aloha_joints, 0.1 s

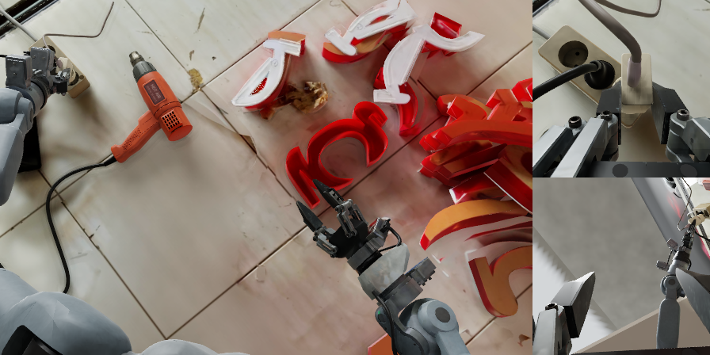R joints -49 51 -27 98 148 -24 -6, 387 104 359, 35 94 -2, -46 16 -87, 69. L joints 59 -35 -12 -43 -62 14 12, 438 733 107, 61 24 -75, 36 -93 0, 21. Camera 111 34 1451, 24 13 -96, 49 -87 0
[1.032, -0.607, -0.216, -0.759, -1.089, 0.250, 0.201, 0.21, -0.856, 0.894, -0.471, 1.710, 2.582, -0.422, -0.098, 0.68]

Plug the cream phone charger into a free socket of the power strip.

[1.009, -0.621, -0.204, -0.721, -1.074, 0.235, 0.219, 0.00, -0.856, 0.894, -0.471, 1.710, 2.582, -0.422, -0.098, 0.69]
